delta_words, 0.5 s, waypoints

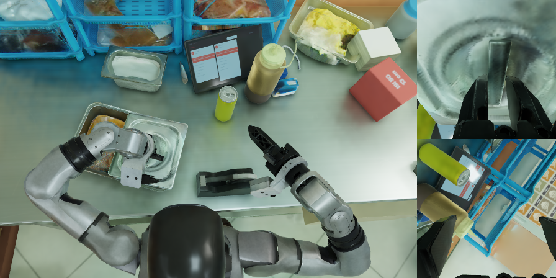R 149 603 234, -47 37 80, -58 -81 5, 80. L -101 747 248, 6 97 25, -97 0 24, 16. Camera 862, 6 93 35, 100 -7 0

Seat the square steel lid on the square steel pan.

R up 1 tipaway 0 open 1 L down 24 near 2 tipleft 1 close 16
